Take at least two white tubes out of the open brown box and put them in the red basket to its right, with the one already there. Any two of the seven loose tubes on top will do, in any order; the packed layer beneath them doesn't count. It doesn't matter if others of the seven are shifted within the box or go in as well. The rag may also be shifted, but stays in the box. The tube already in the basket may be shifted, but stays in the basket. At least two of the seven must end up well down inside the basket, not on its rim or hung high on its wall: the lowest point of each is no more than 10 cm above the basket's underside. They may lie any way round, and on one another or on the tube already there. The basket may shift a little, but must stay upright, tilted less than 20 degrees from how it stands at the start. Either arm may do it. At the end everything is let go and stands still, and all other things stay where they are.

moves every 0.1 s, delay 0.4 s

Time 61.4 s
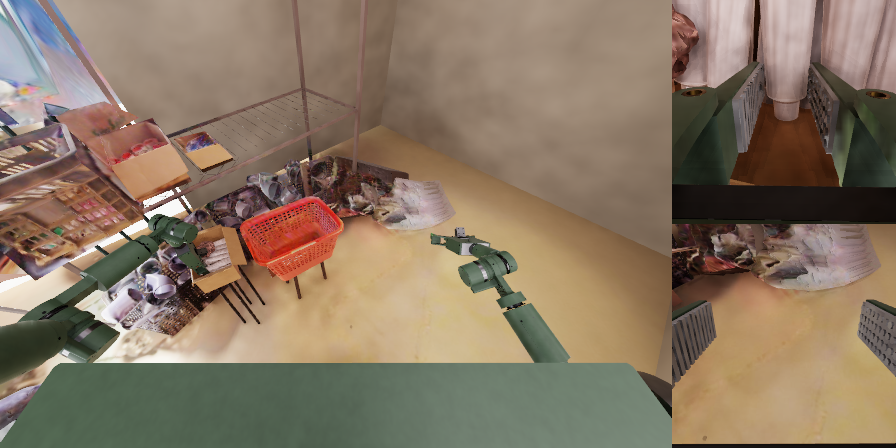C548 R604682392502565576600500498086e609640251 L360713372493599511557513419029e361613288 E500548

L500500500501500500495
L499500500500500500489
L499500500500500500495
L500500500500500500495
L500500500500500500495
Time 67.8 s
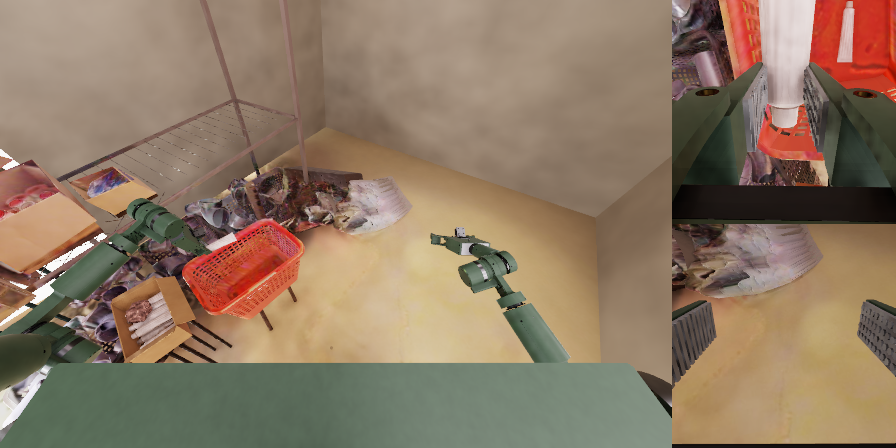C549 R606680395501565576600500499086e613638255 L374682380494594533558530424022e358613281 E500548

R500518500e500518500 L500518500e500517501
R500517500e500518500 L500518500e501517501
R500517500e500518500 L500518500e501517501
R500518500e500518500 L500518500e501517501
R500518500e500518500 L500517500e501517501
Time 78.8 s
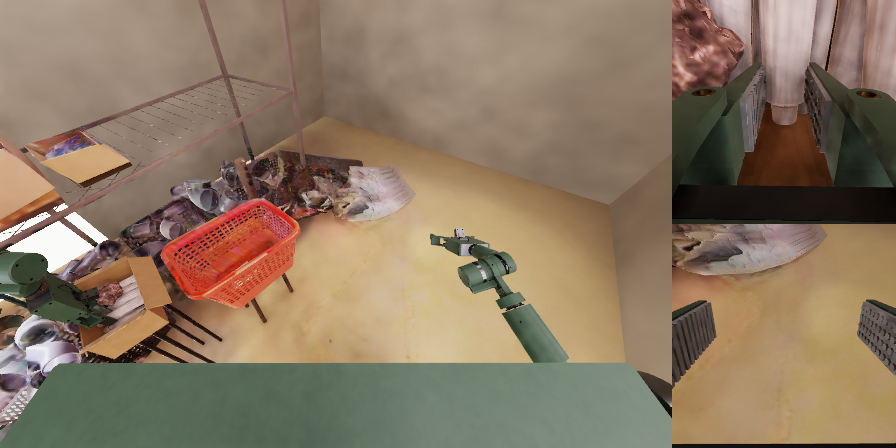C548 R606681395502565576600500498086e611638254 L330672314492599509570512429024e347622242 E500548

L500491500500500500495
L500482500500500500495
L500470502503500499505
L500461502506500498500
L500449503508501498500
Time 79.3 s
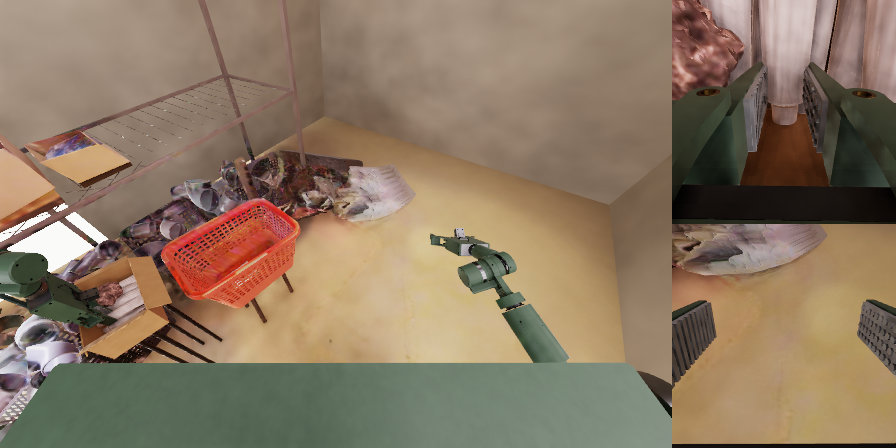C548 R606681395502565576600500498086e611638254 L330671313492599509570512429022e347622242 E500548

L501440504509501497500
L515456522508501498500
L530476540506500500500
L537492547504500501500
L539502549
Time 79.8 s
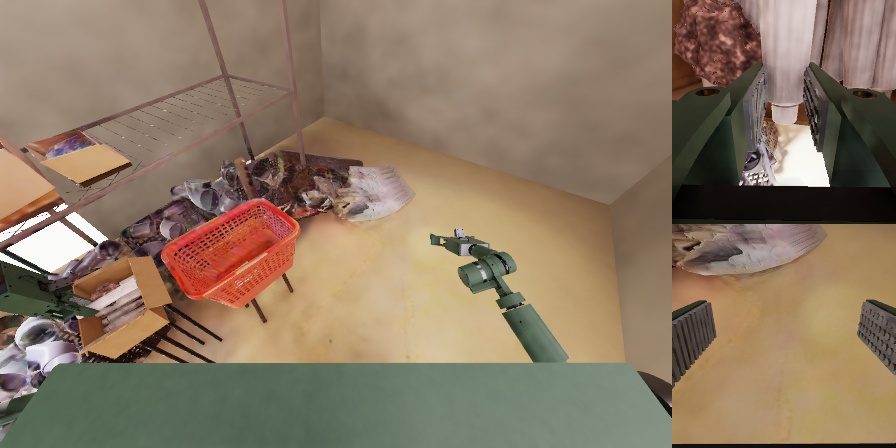C548 R606681395502565576600500498086e611638254 L331651313495598517570516430022e344619248 E500548

L540506548501501502500
L540506549e506490534
L540506549502501501500e510490535
L539506549
L538514547501500502500
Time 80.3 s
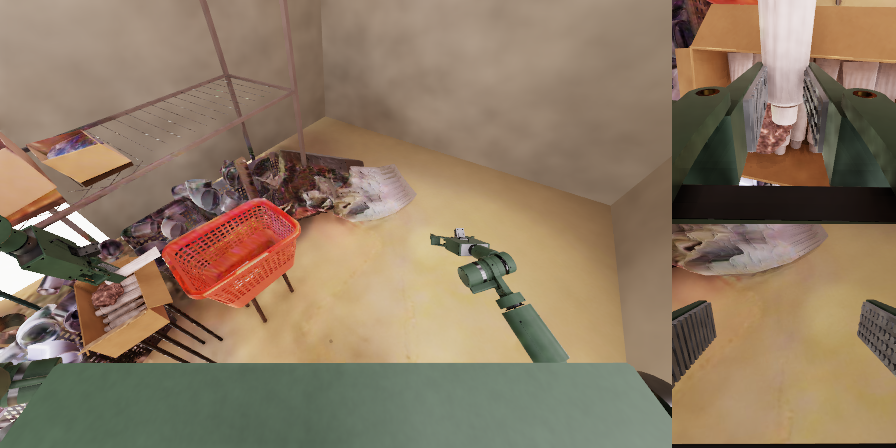C548 R606681395502565576600500498086e611638254 L348643335495597525570522432022e345614265 E500548

L536521546502500502500
L530535539
L524546532501500501500
L515555521
L508561513500500501500
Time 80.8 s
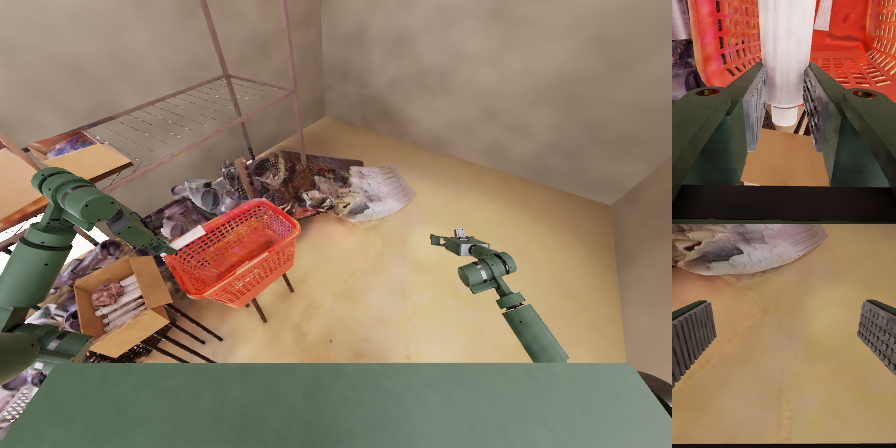C548 R606681395502565576600500498086e611638254 L369649361492596528569525432022e352611281 E500548

L503564507
L501564503500500501500
L500564503
L500564503500500501500
L499564503
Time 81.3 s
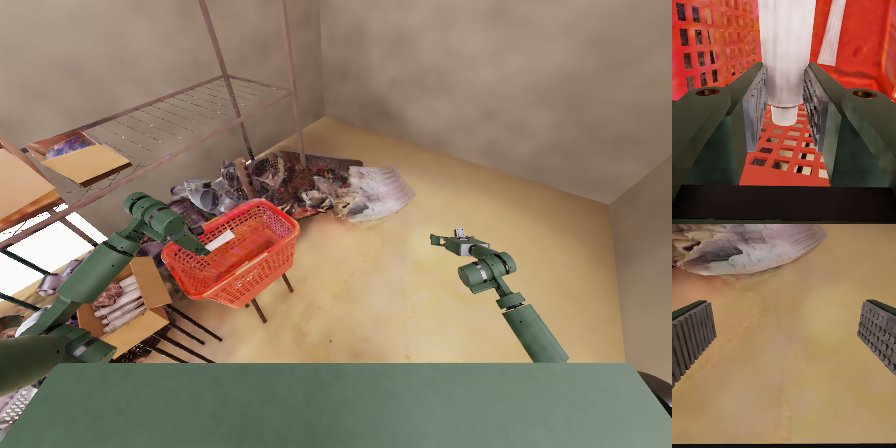C548 R606681395502565576600500498086e611638254 L378677375491595530568528433022e362617283 E500548

L500564502500500501500
L500559502
L500555502500500501500
L500543503
L500532501
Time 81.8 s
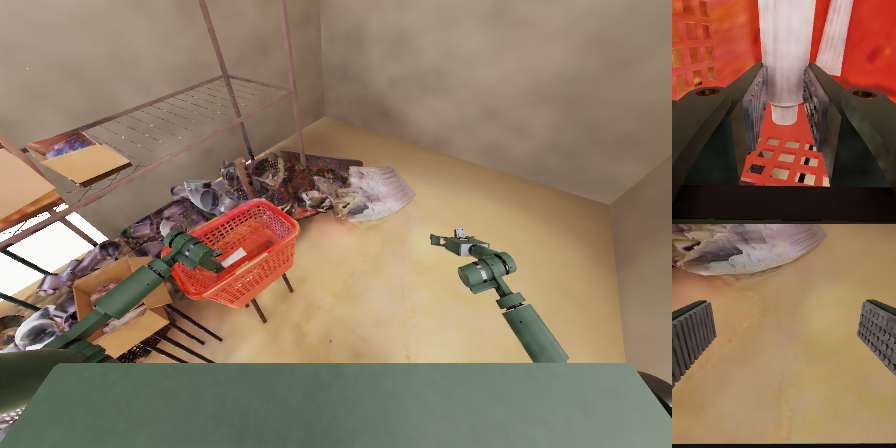C548 R606681395502565576600500498086e611638254 L378711378489594531568530433022e368624279 E500548

L500524501
L500521500
L500511500501500500514
L500503500500500500513
L500501499500500500510
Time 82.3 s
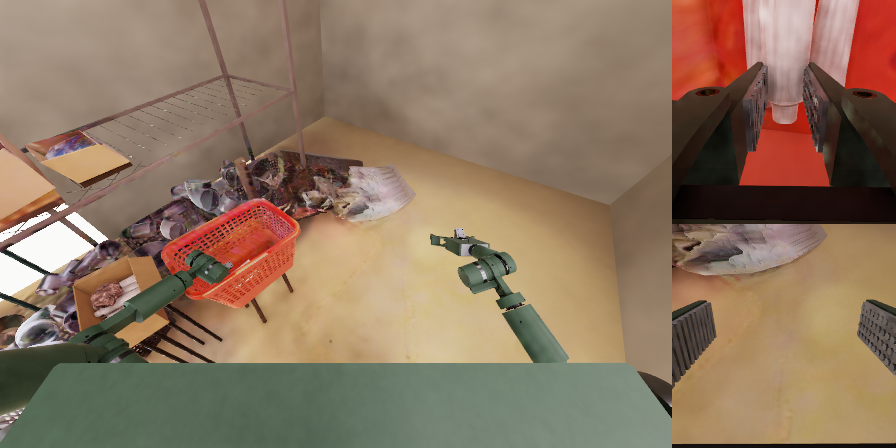C548 R606681395502565576600500498086e611638254 L378735379488594532568531433022e377625282 E500548

hold
hold
hold
hold
L501490500
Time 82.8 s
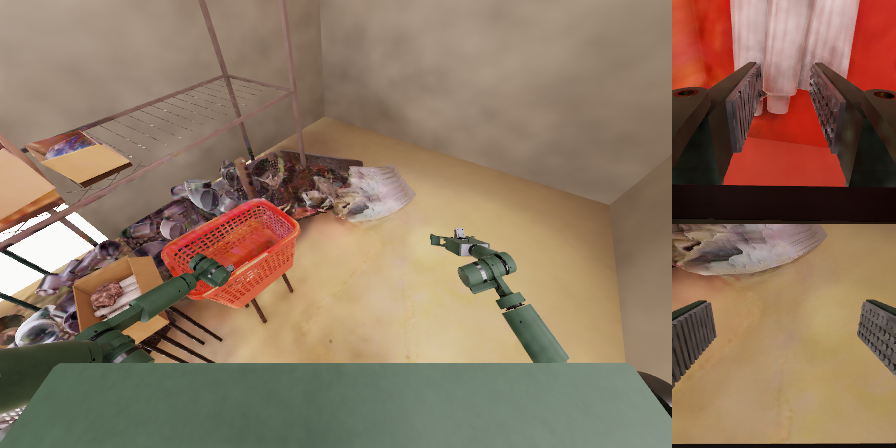C548 R606681395502565576600500498086e611638254 L378739379488594532567531433033e379625283 E500548

L501480500
L501464499
L502451498
L502443498499499501511
L502437497497499501511
L503435499497499501521
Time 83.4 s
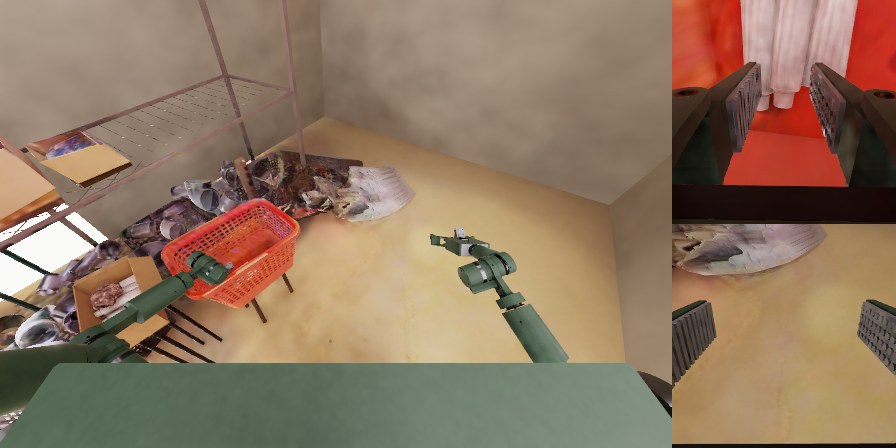C548 R606681395502565576600500498086e611638254 L379732379488594532568531433033e376625282 E500548

L503435500497499501515
L503440500497499501520
L503444500497500501512
L503458501498500500513
L502471502499500500507
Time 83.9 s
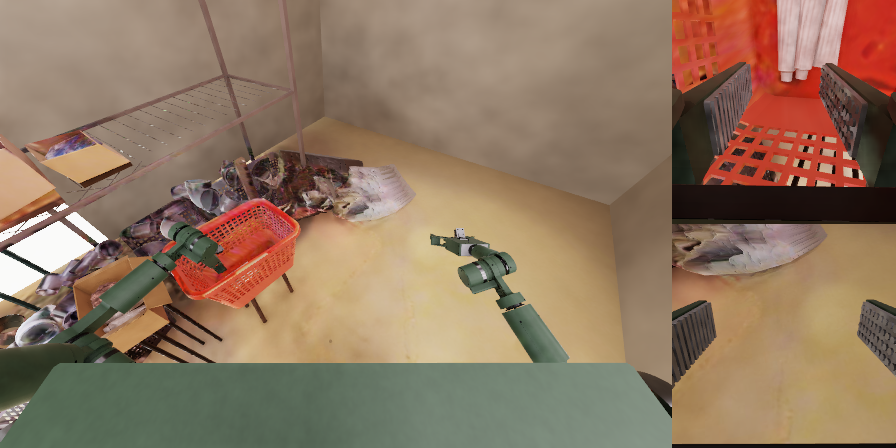C548 R606681395502565576600500498086e611638254 L379700377486595527568529433050e369622282 E500548

L500486500500500501505
L500496501
hold
hold
hold
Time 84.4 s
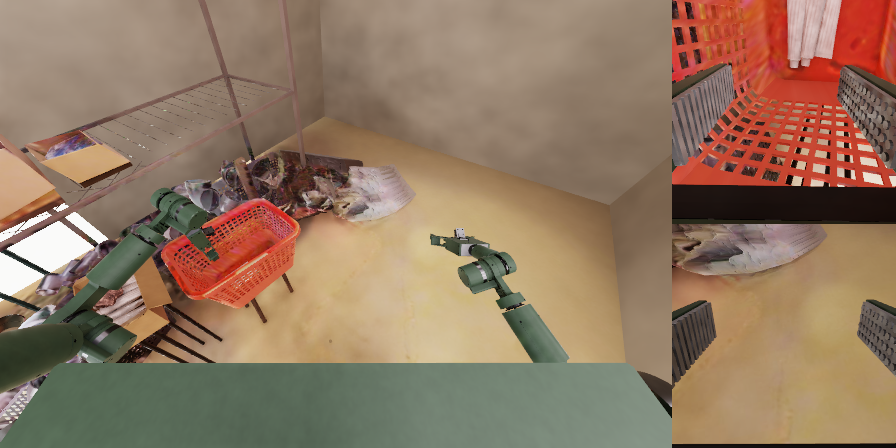C548 R606681395502565576600500498086e611638254 L381678376485596522569527432068e369616290 E500548

hold
hold
hold
hold
hold
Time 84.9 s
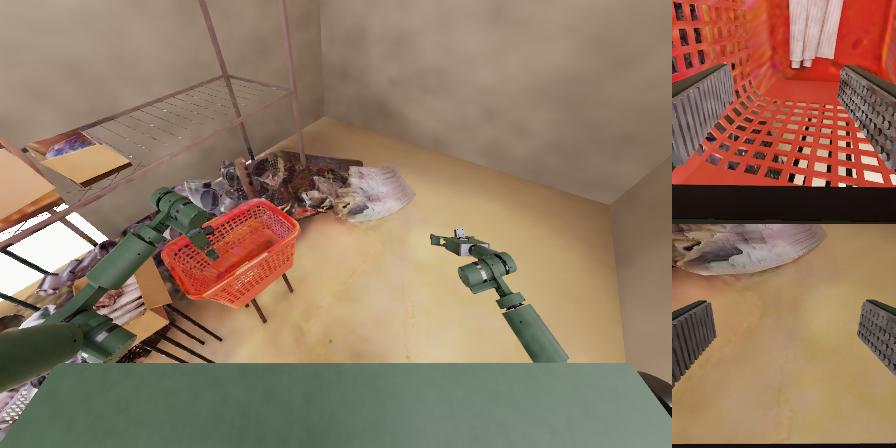C548 R606681395502565576600500498086e611638254 L381677377484596523568527432068e369616290 E500548

hold
hold
hold
hold
hold
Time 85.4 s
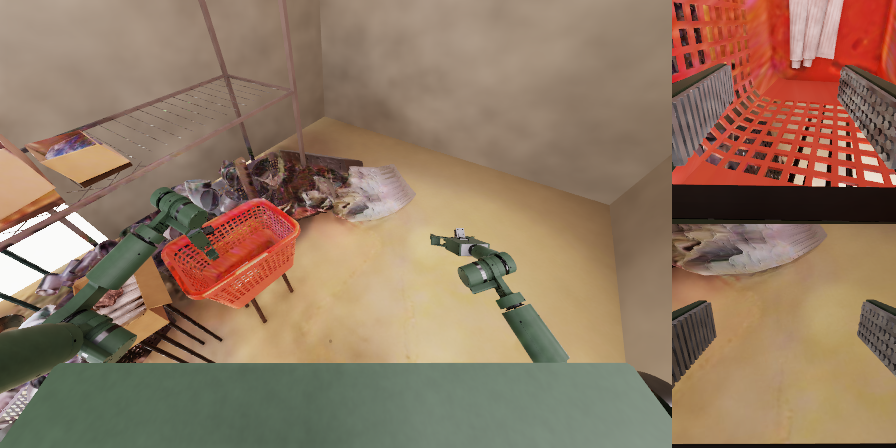C548 R606681395502565576600500498086e611638254 L381677377484596523568527432068e369616290 E500548

done
